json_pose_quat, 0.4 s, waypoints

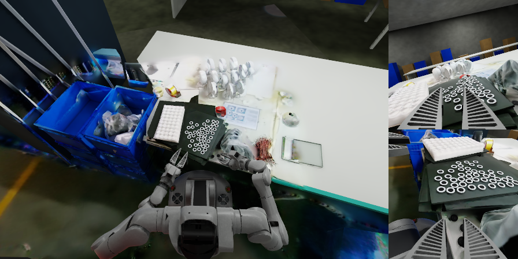R 463 -143 95, 50 58 -64, 80 -60 8, 33. L 463 109 164, 91 -42 -3, -41 -87 -26, 39. Camera -129 -7 1376, 54 3 -84, 2 -100 -3
{"right": {"position": [0.463, -0.143, 0.095], "rotation": [0.157, -0.802, -0.422, -0.394], "gripper": 0.033}, "left": {"position": [0.463, 0.109, 0.164], "rotation": [0.059, 0.675, -0.244, 0.694], "gripper": 0.039}}

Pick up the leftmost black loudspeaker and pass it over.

{"right": {"position": [0.500, -0.109, 0.060], "rotation": [0.220, -0.769, -0.494, -0.341]}, "left": {"position": [0.496, 0.065, 0.157], "rotation": [0.102, 0.619, -0.273, 0.729], "gripper": 0.041}}
